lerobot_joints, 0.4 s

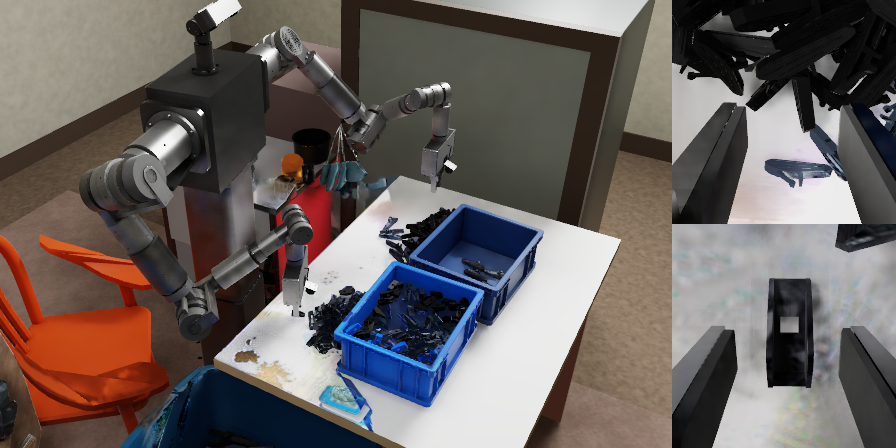R joints 115 -98 -124 -96 8 120 24, 258 -90 25, 1 1 -100, 24 -97 0, 32. L joints -127 -74 122 -102 -37 122 -34, 507 395 183, 1 0 -100, -12 -99 0, 28. Camera 874 -1473 1332, -28 78 -56, 94 34 0
{"right_j1.pos": 114.8, "right_j2.pos": -98.2, "right_j3.pos": -123.5, "right_j4.pos": -95.8, "right_j5.pos": 8.1, "right_j6.pos": 120.0, "right_j7.pos": 23.9, "right_grip.pos": 40, "left_j1.pos": -127.1, "left_j2.pos": -73.8, "left_j3.pos": 122.3, "left_j4.pos": -101.9, "left_j5.pos": -37.0, "left_j6.pos": 122.5, "left_j7.pos": -34.4, "left_grip.pos": 35}

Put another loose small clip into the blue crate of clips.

{"right_j1.pos": 114.5, "right_j2.pos": -97.6, "right_j3.pos": -124.3, "right_j4.pos": -94.7, "right_j5.pos": 8.9, "right_j6.pos": 118.8, "right_j7.pos": 24.5, "right_grip.pos": 0, "left_j1.pos": -127.1, "left_j2.pos": -73.8, "left_j3.pos": 122.3, "left_j4.pos": -101.9, "left_j5.pos": -37.0, "left_j6.pos": 122.5, "left_j7.pos": -34.4, "left_grip.pos": 37}
